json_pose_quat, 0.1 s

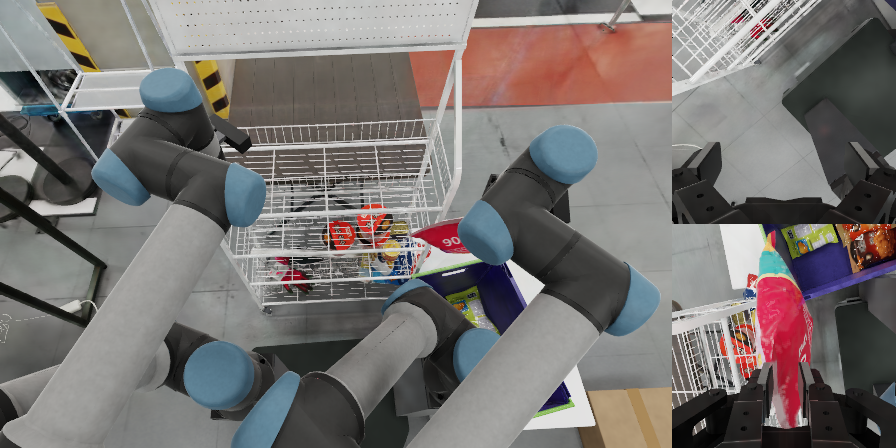R 251 -276 320, 20 -2 -98, -97 14 -21, 19. L 326 249 314, -2 0 -100, -66 -75 1, 85. Camera -100 27 985, 47 -1 -88, -4 -100 -1
{"right": {"position": [0.251, -0.276, 0.320], "rotation": [0.072, -0.651, 0.752, -0.074], "gripper": 0.019}, "left": {"position": [0.326, 0.249, 0.314], "rotation": [0.001, 0.937, -0.350, -0.008], "gripper": 0.085}}

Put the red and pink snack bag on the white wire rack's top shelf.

{"right": {"position": [0.247, -0.186, 0.370], "rotation": [0.126, -0.656, 0.732, -0.131], "gripper": 0.018}}
